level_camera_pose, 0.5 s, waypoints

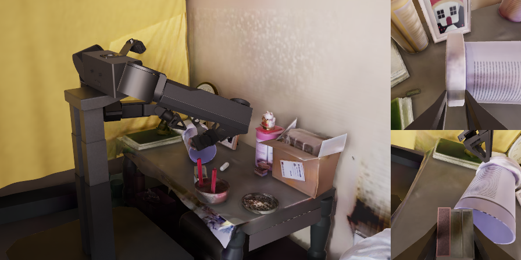R 1 737 1847, -47 48 74, 76 -20 61, 38. L -58 745 2083, 75 64 15, 19 0 -98, 24. Camera 870, 0 34 94, 100 0 0
R500684712453548574576480561038 L486686771575564515519500402024

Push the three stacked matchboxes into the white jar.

R515694711484558580598500520036 L486686771575564515519500402000
